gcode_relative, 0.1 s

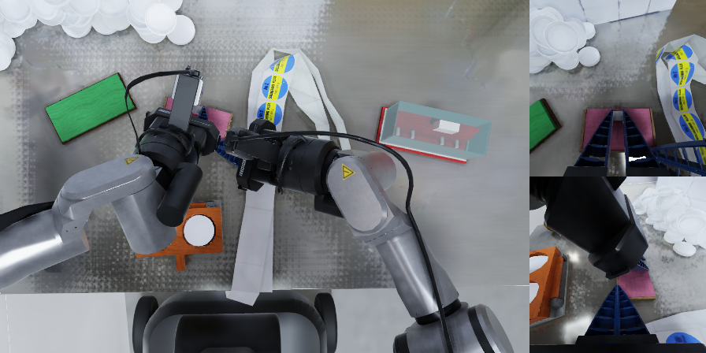R 414 22 27, 22 80 -56, 97 -26 0, 0. L 479 61 33, 62 -17 -77, -26 -97 0, 16. Camera 315 -28 839, 6 -4 -100, -1 -100 4

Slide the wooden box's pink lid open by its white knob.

T2 G91 G1 X-1.7 Y-0.9 Z-1.1 A0.0 B0.0 C0.0 S0.0
